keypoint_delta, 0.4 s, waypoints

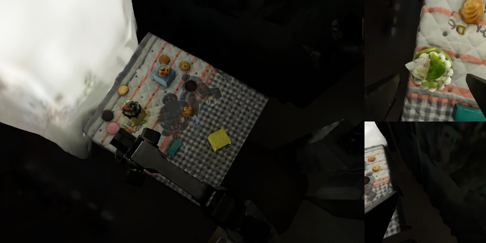R 408 741 444, -50 63 60, 77 0 64, 86. L -138 959 103, -19 98 6, 32 0 95, 85. Camera 1026, 0 97 24, 100 0 0

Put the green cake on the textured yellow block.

R500500500500499500500500500 L504516505468497502510498483
